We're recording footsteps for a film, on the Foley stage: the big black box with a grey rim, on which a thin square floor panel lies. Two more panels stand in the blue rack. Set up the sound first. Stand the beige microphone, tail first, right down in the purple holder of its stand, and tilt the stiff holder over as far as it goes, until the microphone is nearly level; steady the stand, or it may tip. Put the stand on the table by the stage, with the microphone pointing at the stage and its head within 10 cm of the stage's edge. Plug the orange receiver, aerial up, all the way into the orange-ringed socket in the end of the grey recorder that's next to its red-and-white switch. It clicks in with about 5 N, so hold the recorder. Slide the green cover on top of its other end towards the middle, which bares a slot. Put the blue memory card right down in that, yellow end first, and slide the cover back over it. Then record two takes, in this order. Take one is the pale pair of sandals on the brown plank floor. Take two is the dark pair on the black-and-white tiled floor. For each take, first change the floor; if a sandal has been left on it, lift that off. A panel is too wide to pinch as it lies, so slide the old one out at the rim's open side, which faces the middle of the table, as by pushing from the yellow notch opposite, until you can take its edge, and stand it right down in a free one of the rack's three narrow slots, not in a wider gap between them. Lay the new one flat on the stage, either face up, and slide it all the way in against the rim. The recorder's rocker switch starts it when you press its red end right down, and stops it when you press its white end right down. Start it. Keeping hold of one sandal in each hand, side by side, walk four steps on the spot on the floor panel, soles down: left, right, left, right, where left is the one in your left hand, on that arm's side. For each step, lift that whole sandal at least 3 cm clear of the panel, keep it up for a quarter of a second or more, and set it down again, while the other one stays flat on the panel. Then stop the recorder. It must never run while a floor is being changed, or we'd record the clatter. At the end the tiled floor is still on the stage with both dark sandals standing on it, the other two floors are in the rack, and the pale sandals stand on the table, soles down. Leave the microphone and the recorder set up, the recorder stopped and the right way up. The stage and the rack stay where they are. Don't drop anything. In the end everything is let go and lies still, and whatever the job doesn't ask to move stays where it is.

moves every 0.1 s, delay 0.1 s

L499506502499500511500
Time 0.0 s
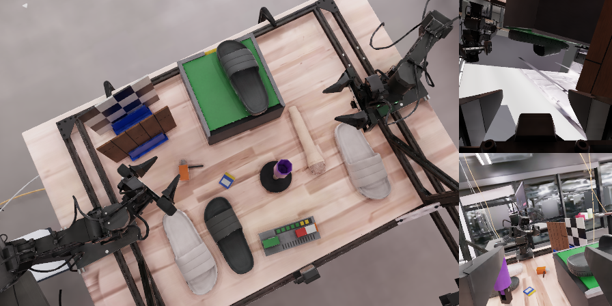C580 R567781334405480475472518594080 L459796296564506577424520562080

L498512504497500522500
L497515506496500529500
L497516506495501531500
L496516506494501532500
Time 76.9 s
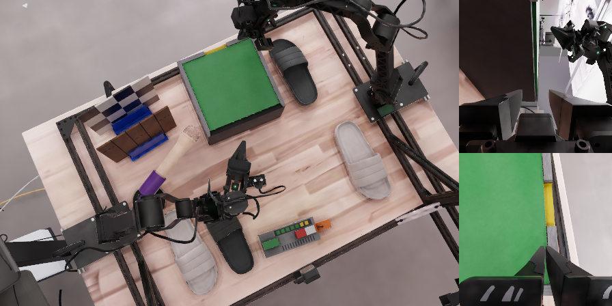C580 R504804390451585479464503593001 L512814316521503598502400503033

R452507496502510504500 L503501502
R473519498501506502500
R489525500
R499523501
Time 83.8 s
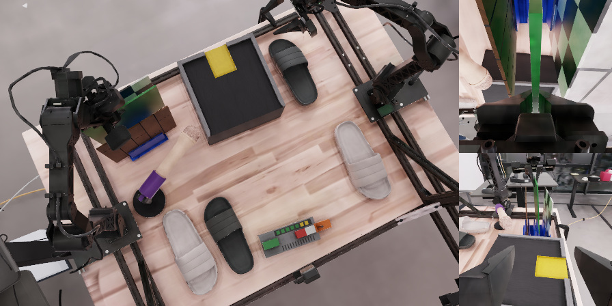C580 R525767384417528452450498586059 L431783331544583533447495584005

L499501502
L500498500
L500498501
hold
L500498500
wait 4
L498505501499500499496
L497510503498501498496
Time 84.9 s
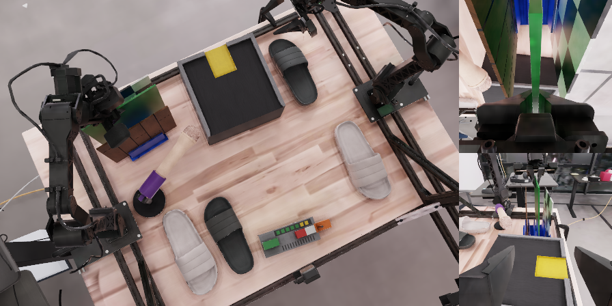C580 R525767384417528452450497586059 L431784332545583532447497585005

L497515503
L499517502
L500521501
L500525501
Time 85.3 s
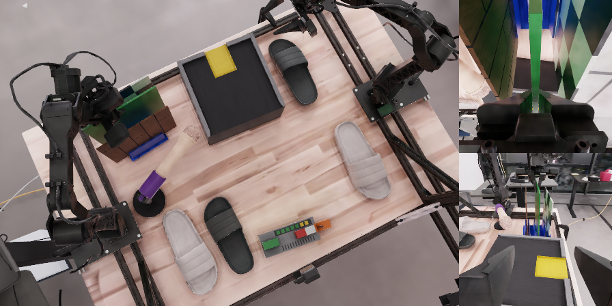C580 R525767384417528452450497586059 L430790333547583530448499585005

L500522500
L500516500
L500507500
L500502500
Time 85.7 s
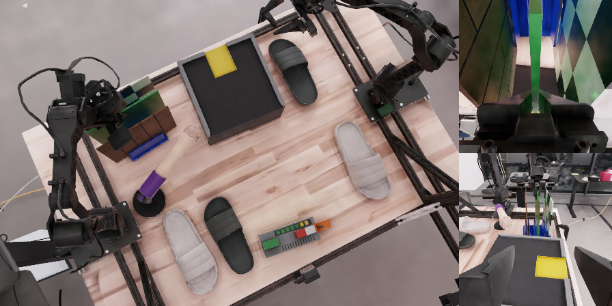C580 R525767384417528452450497586059 L430797333547583530448499585005

hold
hold
L499500501500499500520
L499500500500499500520
L500500500500500500515
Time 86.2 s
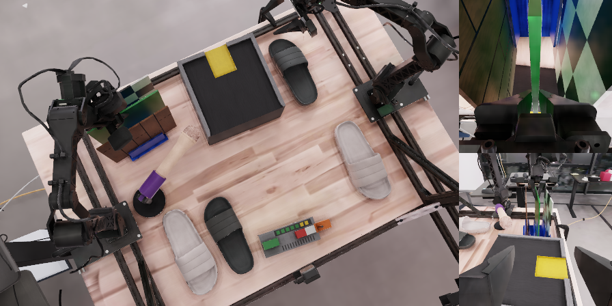C580 R525767384417528452450497586059 L430797333547583530448499585015

hold
L497487498
L495473496
L503470483
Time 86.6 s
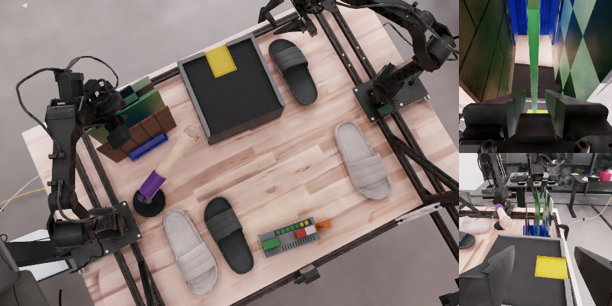C580 R525767384417528452450497586059 L430796333547583531447498585024

L513475470498500500500
L517491472
L516506477
L511520489
